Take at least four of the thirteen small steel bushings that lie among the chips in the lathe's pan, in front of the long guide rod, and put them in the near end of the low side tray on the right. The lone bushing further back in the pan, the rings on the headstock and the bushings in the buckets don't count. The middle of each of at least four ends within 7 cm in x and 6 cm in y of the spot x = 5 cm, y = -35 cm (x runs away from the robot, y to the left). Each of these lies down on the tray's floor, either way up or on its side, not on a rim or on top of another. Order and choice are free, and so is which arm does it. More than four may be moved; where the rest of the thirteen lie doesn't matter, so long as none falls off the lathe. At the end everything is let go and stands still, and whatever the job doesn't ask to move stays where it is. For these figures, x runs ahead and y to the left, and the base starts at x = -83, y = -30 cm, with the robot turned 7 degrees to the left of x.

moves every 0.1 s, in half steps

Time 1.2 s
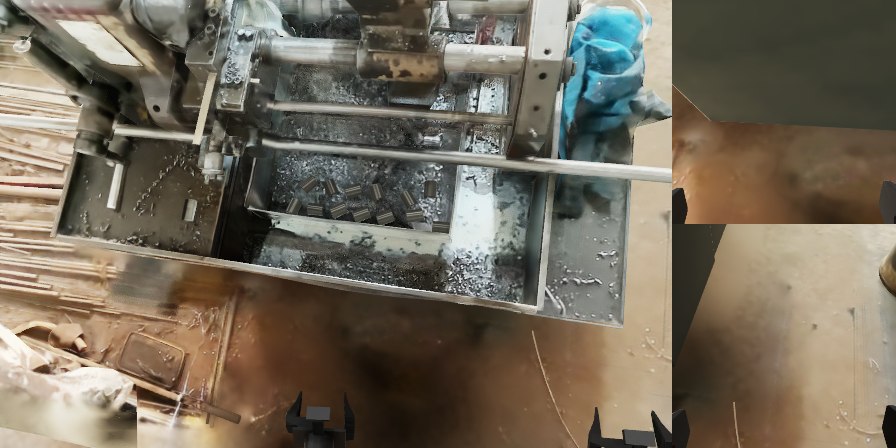C573 R583772216512559580599485496089e570745064 L439774222493562579599516496089e441745070 E500538

R496476500498492496500
R490452503498486492500 L510504499
R490422507497476486500 L510504499
R491408511497470482500 L508502500
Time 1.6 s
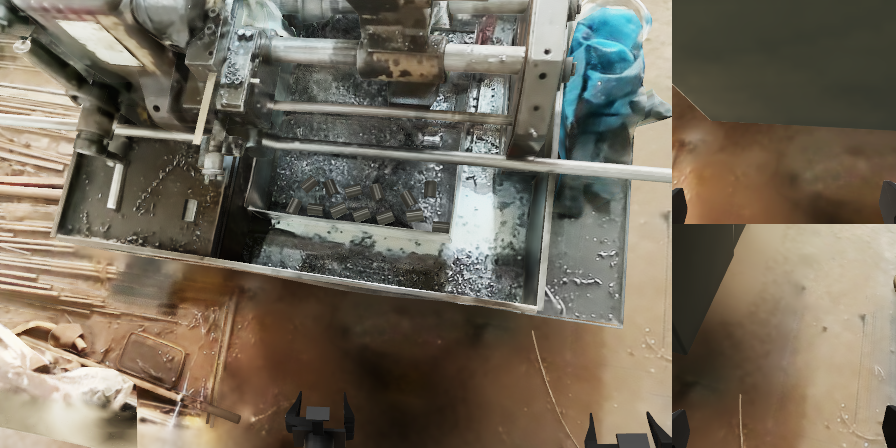C573 R578764215504562579598481510089e577743065 L439774222493562579599516496089e441745070 E500538

R495404514497466478492 L510502499
R493408514499466478492 L510502499
R493418512497466478492 L506502500
R487424513495464478500
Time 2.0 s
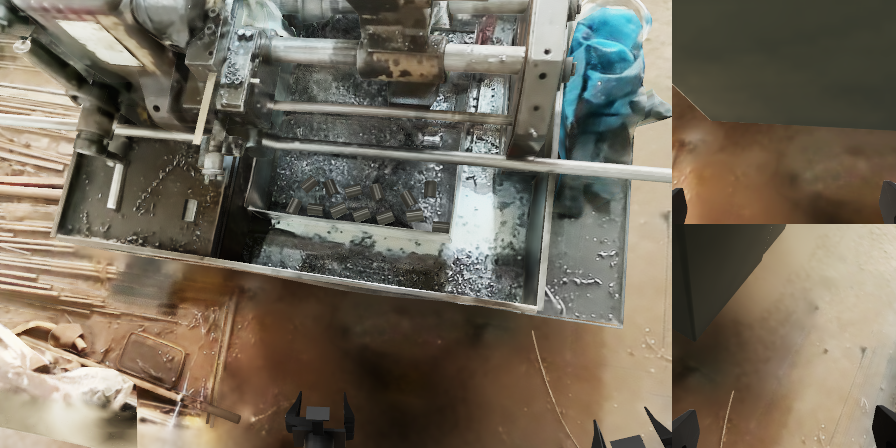C573 R574749217492564576590471533079e598737072 L439774222493562579599516496089e441745070 E500538

R489426515497464478495
R491424516497464478500
R491426514497464476494
R491428516497466476500
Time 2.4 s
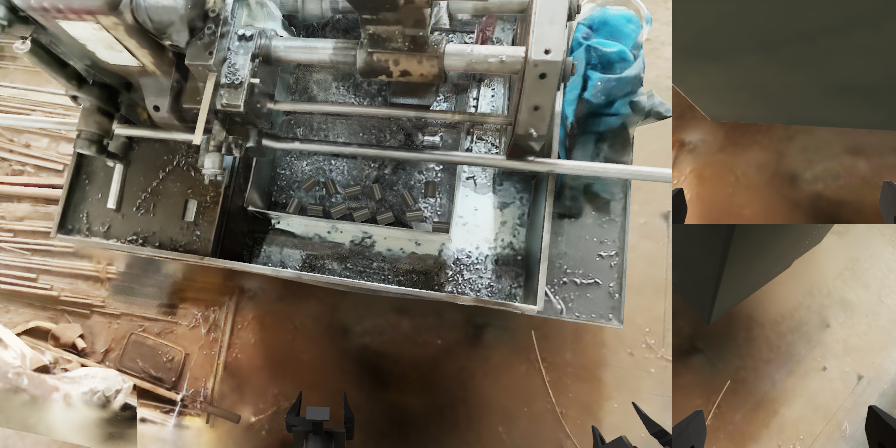C573 R569738218481569570574463557072e616726082 L439774222493562579599516496089e441745070 E500538

R491430518499466478494
R489432521499466480500
R487434519499466480494
R487436519499466480500
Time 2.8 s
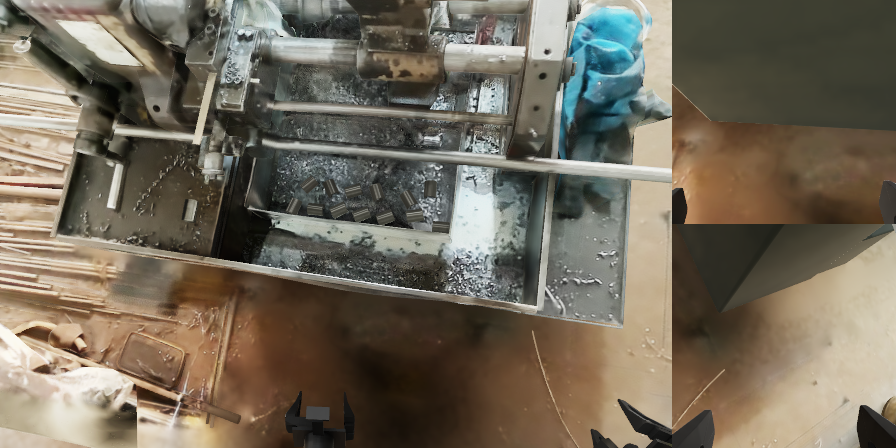C573 R563728220473574561553458574065e629713094 L439774222493561579599516496089e441745070 E500538

R487436521499466480494
R487438523499466480500
R483436523497464480494
R481436523497462478500
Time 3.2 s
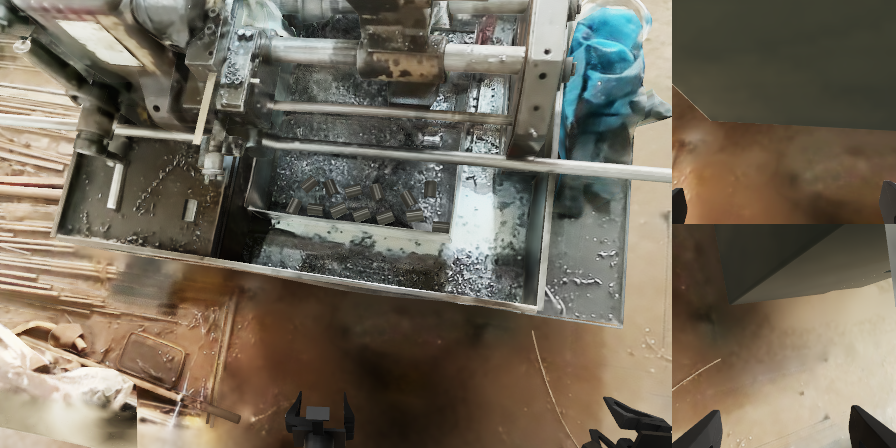C573 R559720221469580552530456585057e633701105 L439774222493561579599516496089e441745070 E500538

R479434523497462478494e500448570
R475434523497460478500e492452573
R471434526499462480494
R465436526499462482500
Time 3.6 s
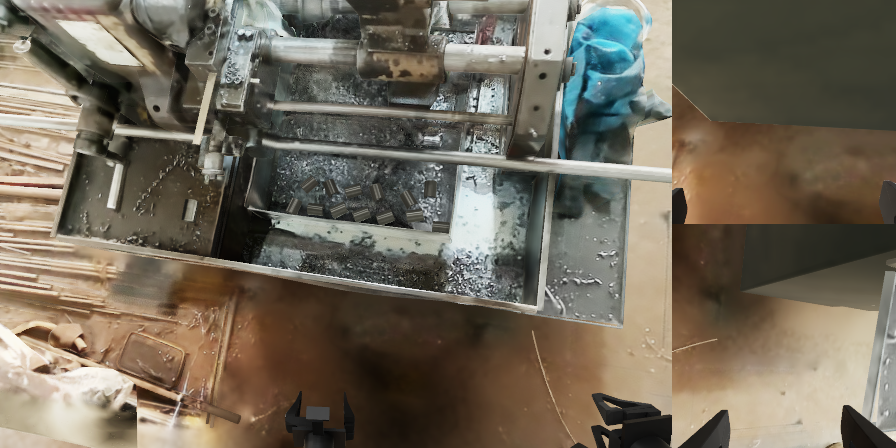C573 R554710224468586540500458591050e632693117 L439774222493561579599516496089e441745070 E500538

R465444520497464482495
R465446524499466484500
R465446522499466484494
R463450522497464484500
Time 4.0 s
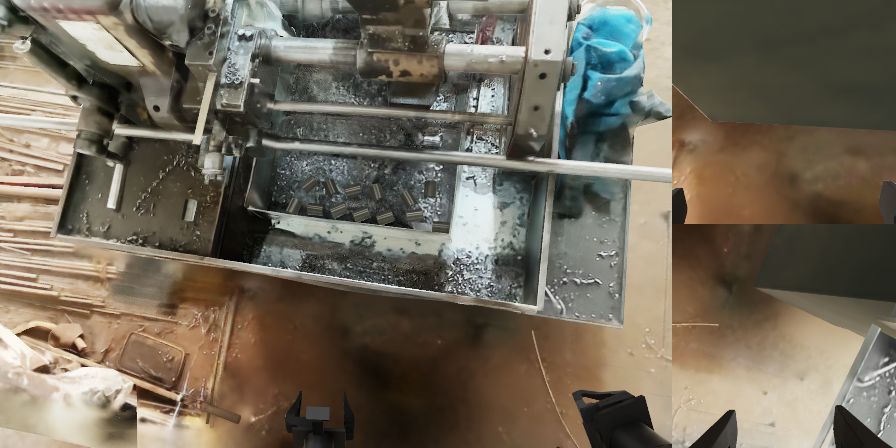C573 R548702226470591528472463589043e627685129 L439774222493561579599516496089e441745070 E500538

R459450522497464484494
R457448522497466484500
R455450520497466484495e465436564
R453450522497466484500e465426562
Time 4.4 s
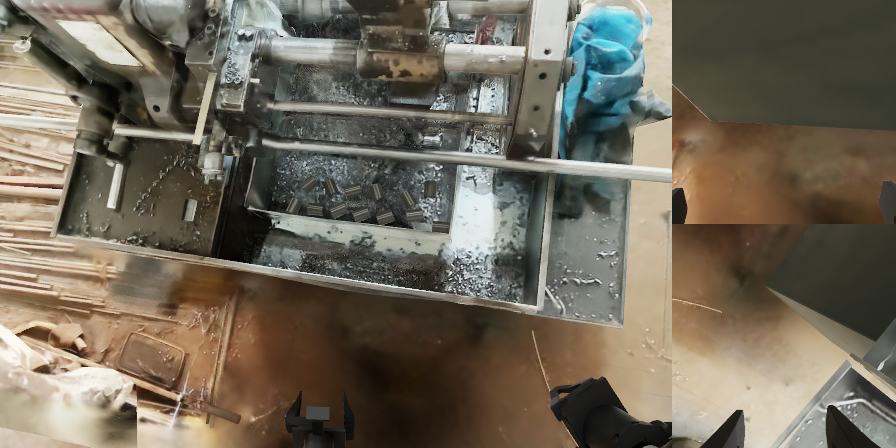C573 R540696229475595518448471581037e620677141 L439774222493561579599516496089e441745070 E500538

R455446522495464482500e459422562
R451440529497462482500e449422565
R439436529499460484500
R439440527497462484500
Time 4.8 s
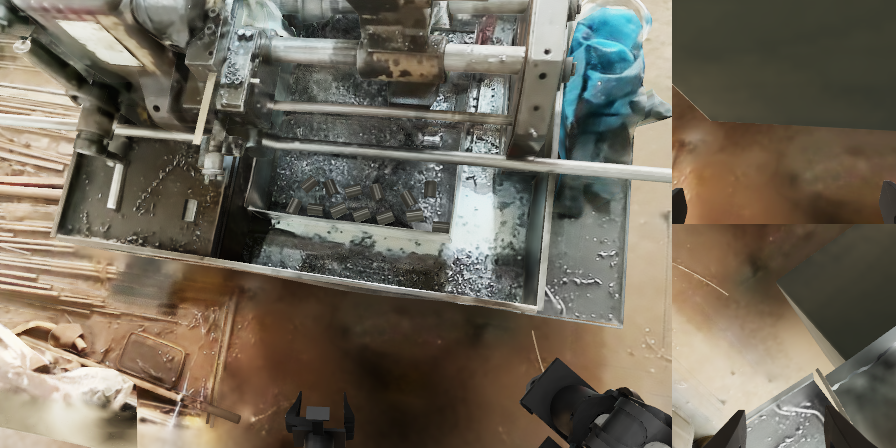C573 R532686233484598509426482565036e611664152 L439774222493561579599516496089e441745070 E500538

R433450525495464484500e431426556
R429458524495466484500e429416552
R425454528495464482500e417414550
R418440536497464482500
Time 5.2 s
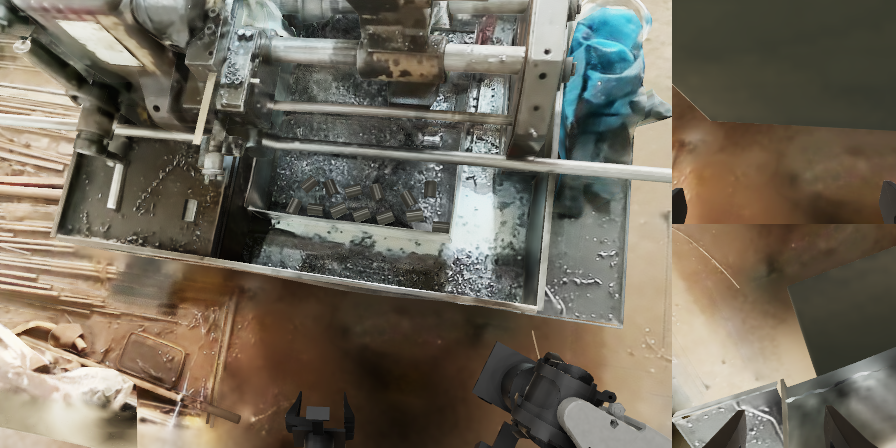C573 R521682237494600500412495547036e597652161 L439774222493561579599516496089e441745070 E500538

R416444532499470488500
R423458524500476492500
R459478514500488496500e457452514
R488494507e486476505
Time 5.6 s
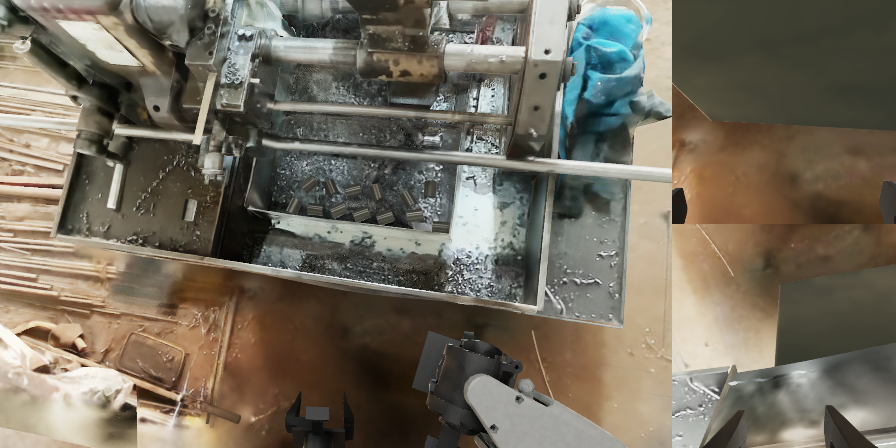C573 R507674241500600499406500533036e583640166 L438774222493561579599516496089e441745070 E500538

R506496506
R508498506
R506500504
R504500502
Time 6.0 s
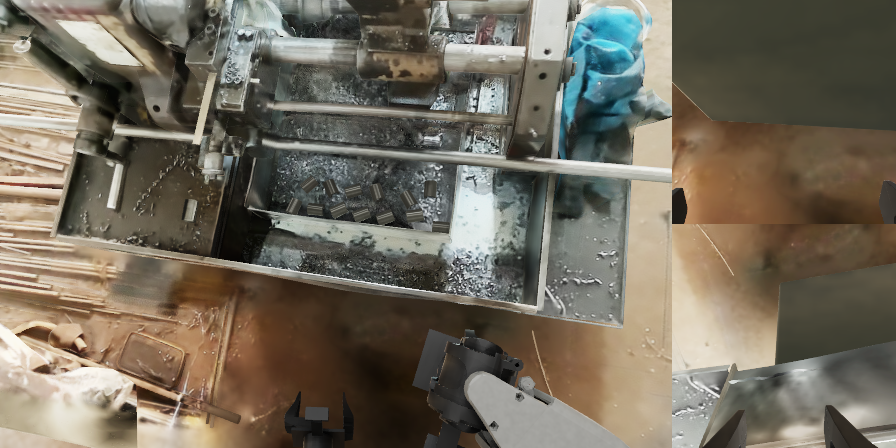C573 R508674241500600499406500534036e583640166 L438774222493561579599516496089e441745070 E500538

hold
hold
B505500501
B510500503
B515500504
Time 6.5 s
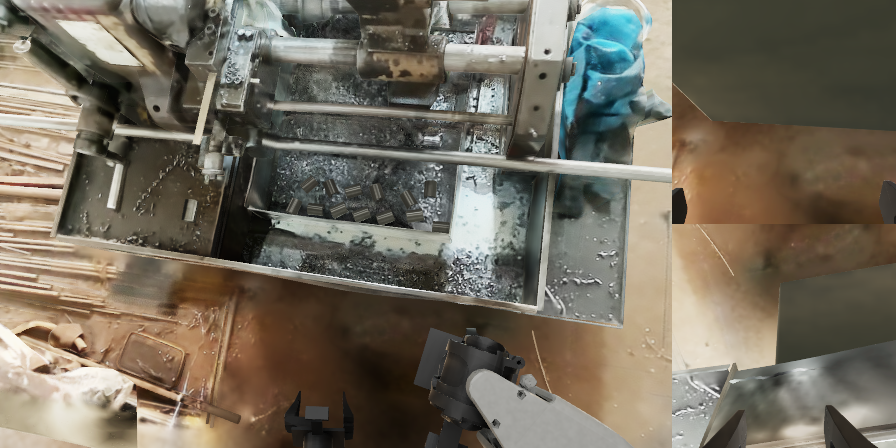C573 R508674242499600499406500534036e584640167 L438774222493561579599516496089e441745071 E500538

B518500505
B520500505
B520500506
B520500506
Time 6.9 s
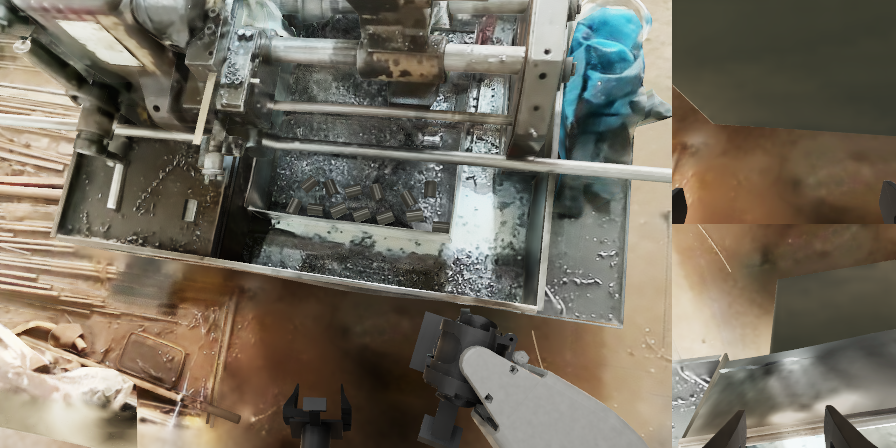C573 R507675247499600499406500533036e583640172 L437774226492561578599516497089e441745075 E500538

B520500506
B520500506
B520500506
B520500506
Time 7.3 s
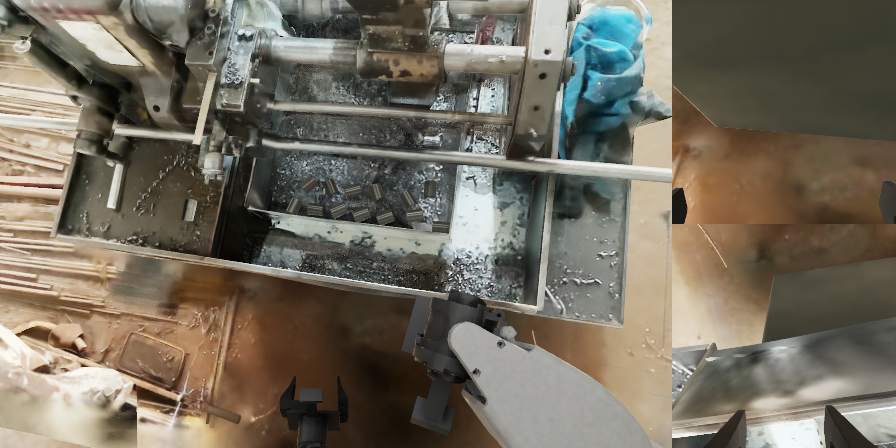C573 R505675251499600499405500532036e582640178 L435774230491561578599516498089e442745079 E500538

B520500506
B520500506
B520501506
B520501506
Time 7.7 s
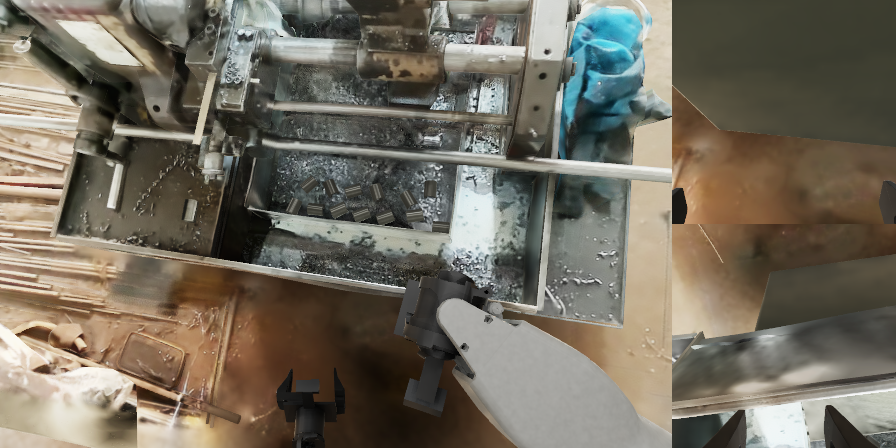C573 R503675256499600499405500530036e581640184 L433774234490561578599516500089e442745083 E500538

B520501506
B520501506
B520501506
B520501506
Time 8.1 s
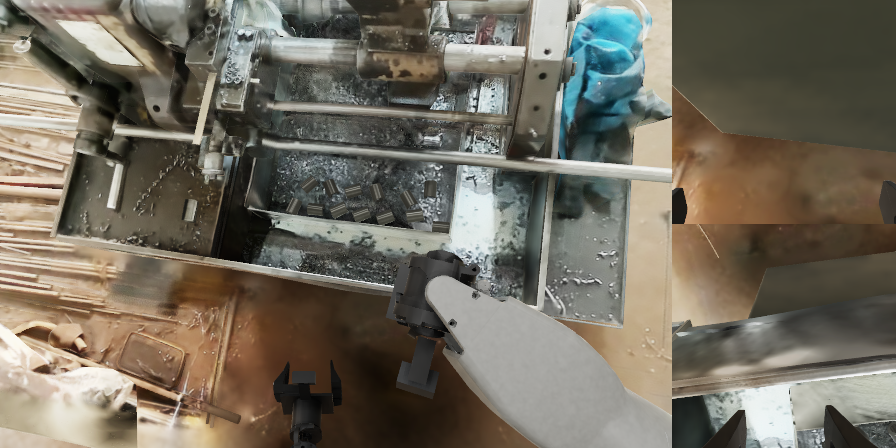C573 R501675261499600499404500529036e579640190 L431774238489561578599516501089e442745087 E500538

B520502506
B520502506
B520502506
B520502506
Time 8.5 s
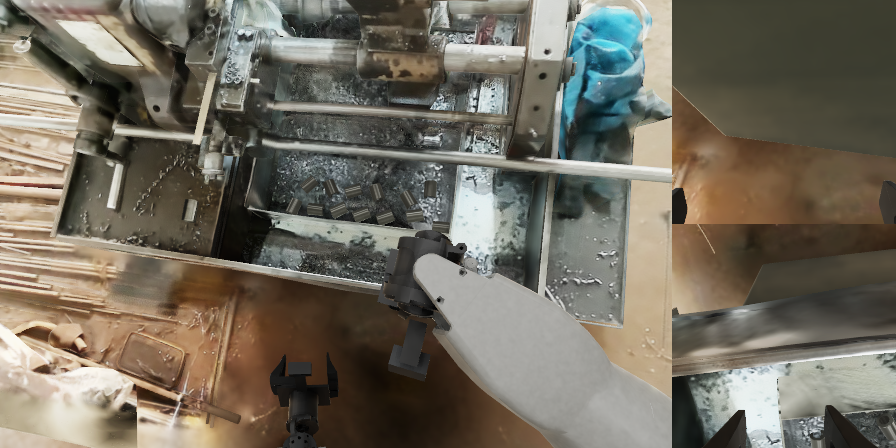C573 R498675266499600499404500528036e578640195 L429774242488561578599516502089e442745091 E500538

B520501506
B520501506
B520501506
B520501506
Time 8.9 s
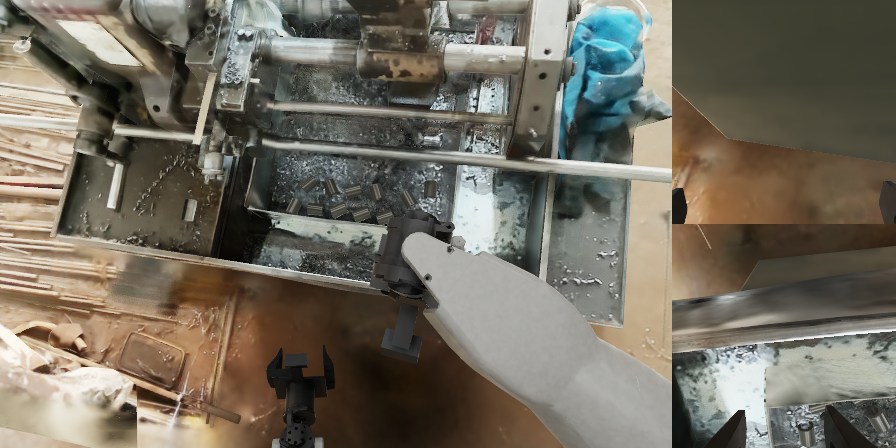C573 R496675270499600499404500527036e577640201 L427774245487561578599516503089e442745095 E500538

B520502506
B520502506
B520502506
B520502506
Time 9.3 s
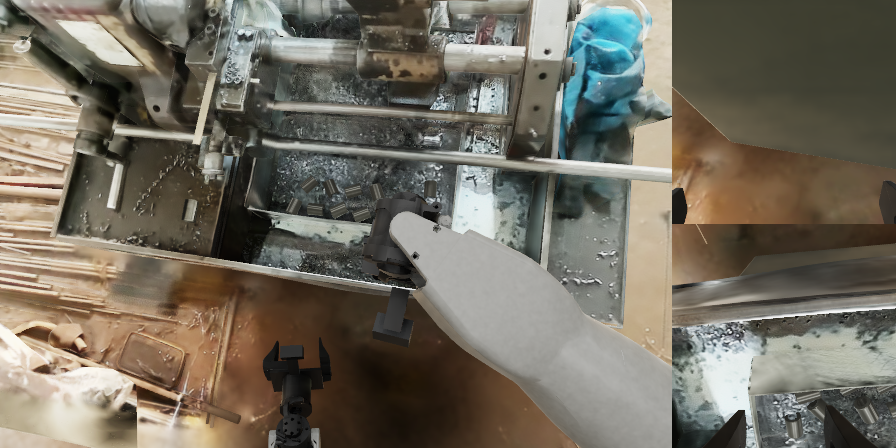C573 R493675275499600499403500525036e575640207 L425774249486561578599516505089e442745099 E500538

B520501506
B520501506
B520501506
B520501506
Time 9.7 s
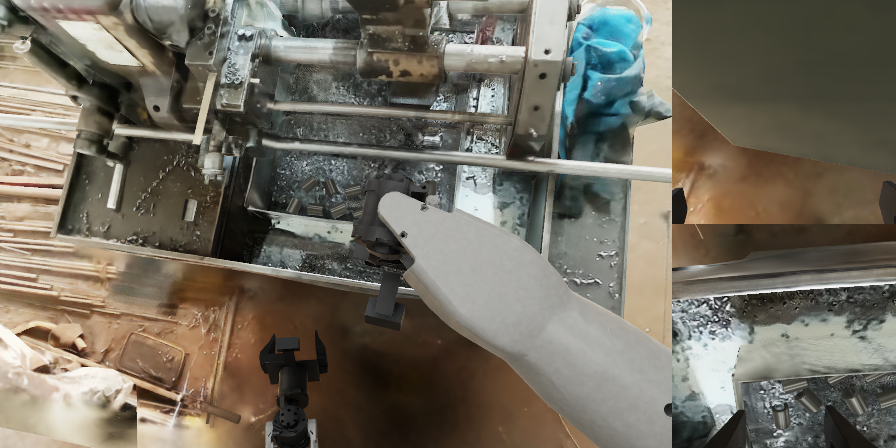C573 R491675280500600499403500524036e573640212 L423774253485561577598516506089e441745103 E500538

B520502506
B520502506
B520502506
B520502506
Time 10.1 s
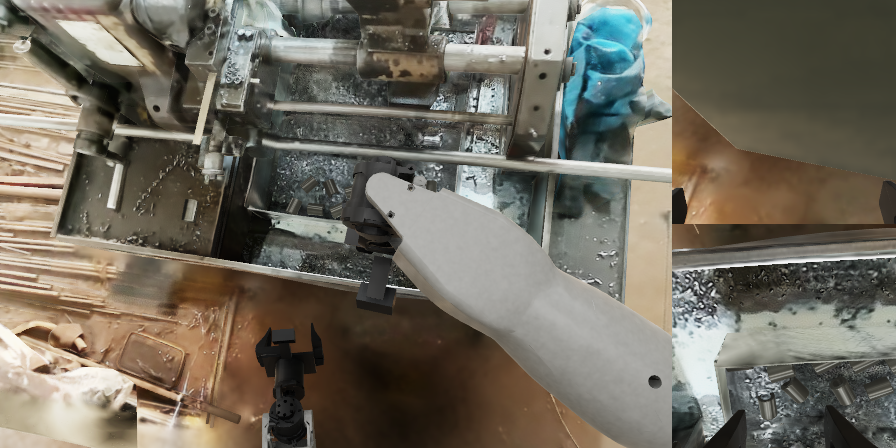C573 R488675284500600499403500523036e572640218 L421774256484561577598516507089e441745107 E500538

B520501506
B520501506
B520501506
B520501507
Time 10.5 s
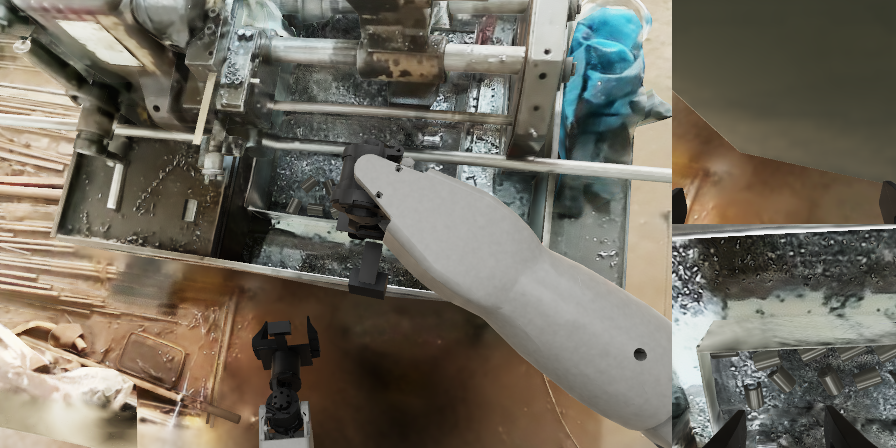C573 R486674289500600499402500522036e570640224 L419774260483561577598516509089e441745110 E500538

B520502506
B520502506
B521502506
B521501506
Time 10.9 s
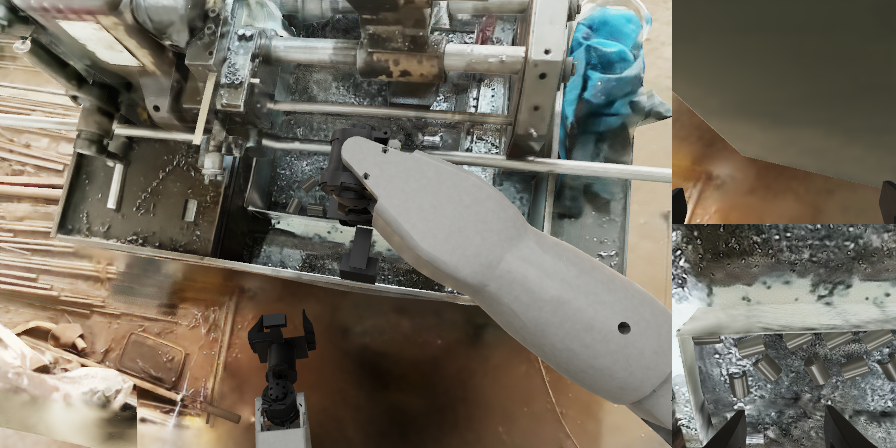C573 R483674293500600499402500520036e568640229 L416774264482561577598516510089e440745114 E500538

B521501506
B520501506
B520501506
B520502506
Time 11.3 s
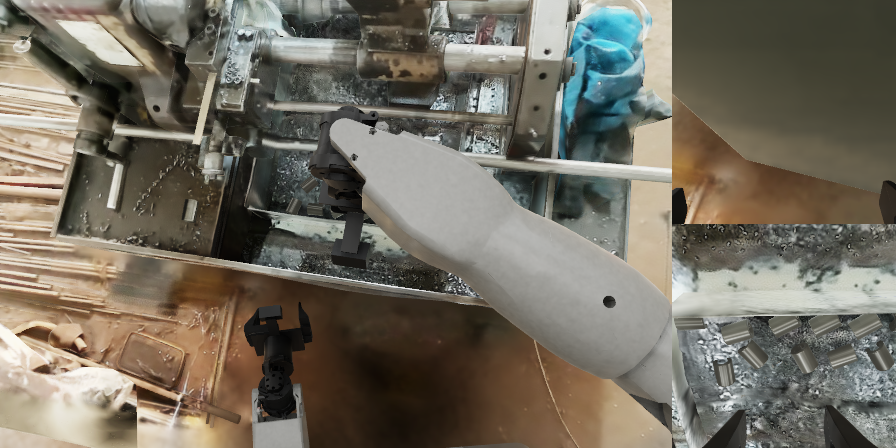C573 R480674298500600499402500519036e566640235 L414774267481561577598516511089e440745118 E500538

B520502506
B515502504
B510501503
B506501501
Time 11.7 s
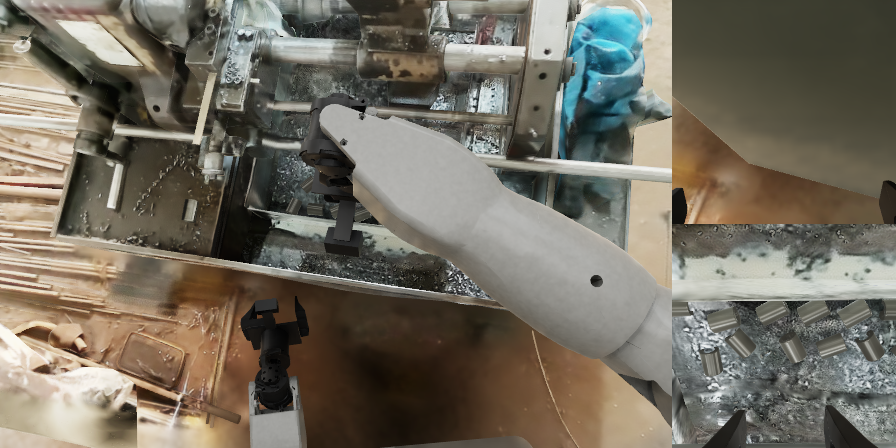C573 R478674301500600499402500518036e565640239 L412774270480561576598516512089e440745121 E500538

hold
hold
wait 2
R515516496498500500509
R527532493496500500509
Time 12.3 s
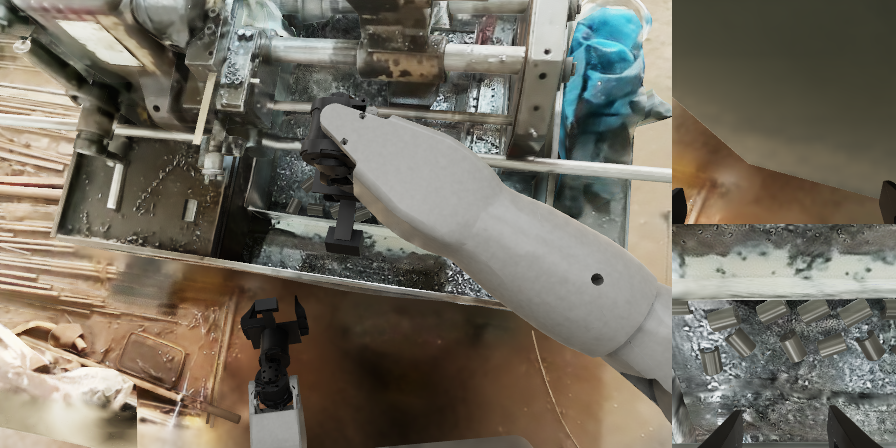C573 R479675301500600499402500518041e566640239 L412774271480561576598516512089e440745122 E500538

R547558491488500501506e547502495
R562578489482500502500e555504492
R567580494482502502500
R557572494483502504500
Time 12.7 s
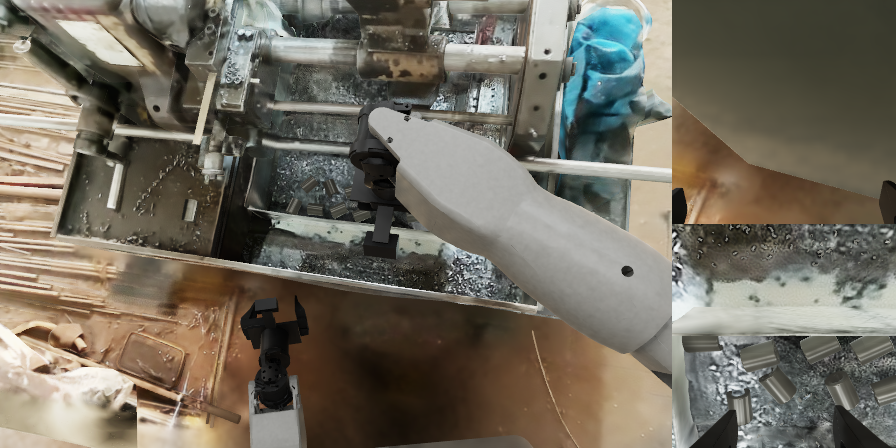C573 R489689299498599488402501517044e574642238 L412774271480561576598516512089e440745122 E500538

R537572494488500503500e525512495
R521568496492500501500e514504498
R512532501
hold
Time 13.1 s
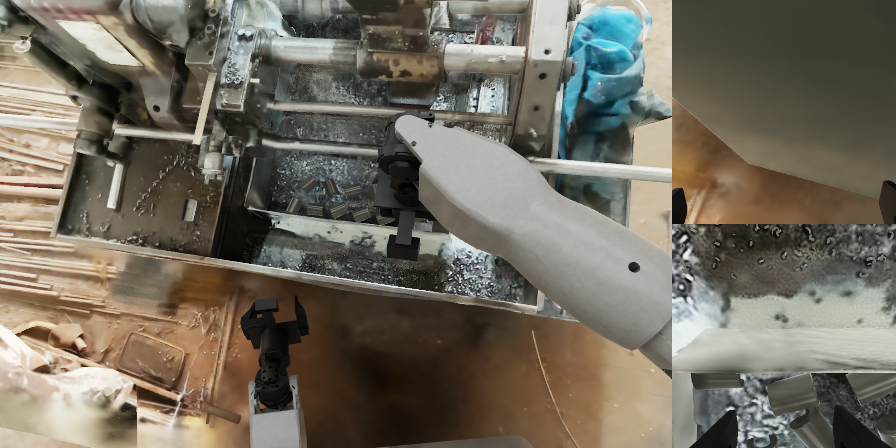C573 R494701298498598482402502518044e578645238 L412774271480561576598516512089e440745122 E500538

R496490504
R498496502
hold
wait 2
R496512498
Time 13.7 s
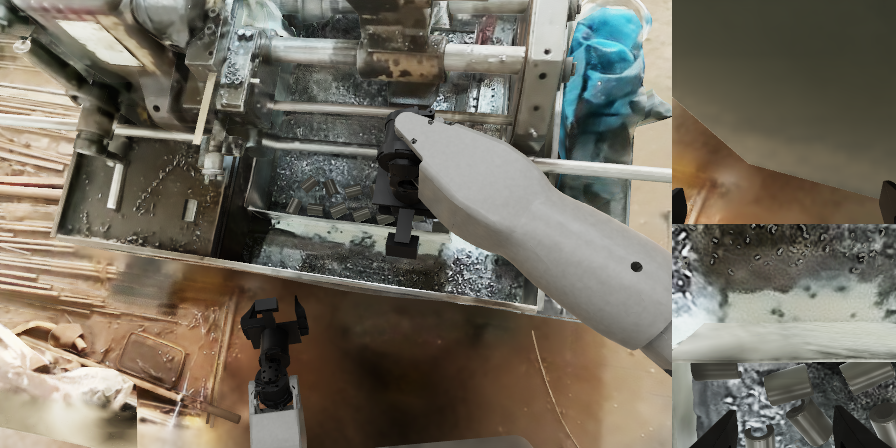C573 R493700298497599483402501518044e577644238 L412774271480561576598516512089e440745122 E500538

R494520497
R496528500
R498536500
R502540502
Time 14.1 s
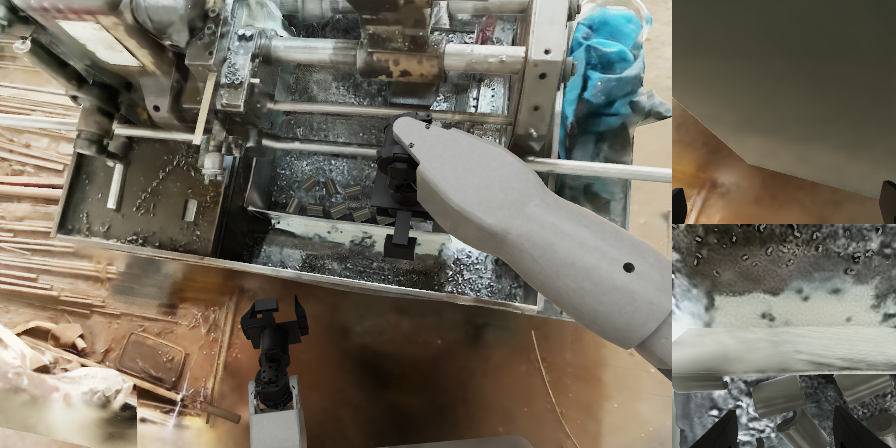C573 R492704298497598483402500518044e577646238 L412774271480561576598516512089e440745122 E500538

R502540504
R502534504
R502532504
R500526502
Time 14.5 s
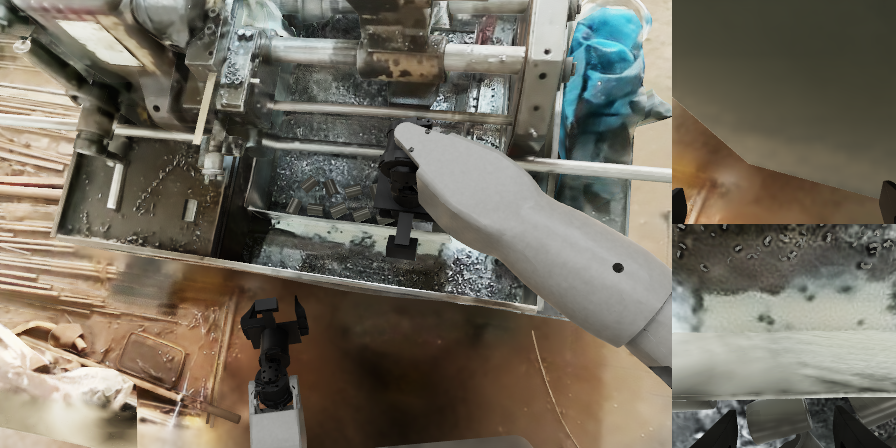C573 R492710299497598483402500518044e576649237 L412774271480561576598516512089e440745122 E500538

R502524502
R502520502
R502516502
R502508500500502500465
